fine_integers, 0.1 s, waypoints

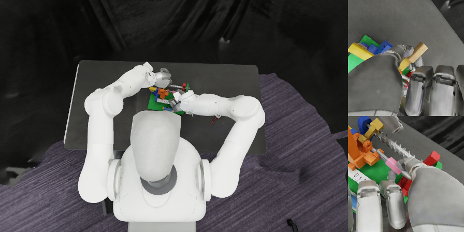R 495 -81 81, 86 38 -34, 45 -26 85, 12, tips -35 -89 192, -34 -107 192, -17 -77 100, 3 -78 93, 23 -84 83. L 577 -19 107, 67 -16 -73, -21 -98 2, 12, tips -41 84 194, -40 105 194, -20 75 101, 1 77 96, 18 80 85. Camera -9 -42 1240, 30 -2 -95, -2 -100 1
49460,-8066,8092,16313,16009,15075,1172,-3493,-8861,19204,-3369,-10664,19190,-1723,-7734,9982,273,-7841,9318,2263,-8373,8338,57665,-1854,10707,28186,-2938,11176,1245,-4095,8414,19365,-4016,10508,19430,-1966,7495,10055,76,7702,9564,1808,8029,8538

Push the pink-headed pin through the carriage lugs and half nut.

49393,-8120,8079,16432,15974,14988,0,-3519,-8802,19241,-3372,-10674,19195,-1723,-7734,9981,272,-7841,9318,2263,-8373,8338,57700,-1736,10594,28157,-2960,11159,0,-4114,8377,19389,-4003,10468,19410,-1965,7493,10058,82,7694,9573,1801,8042,8529
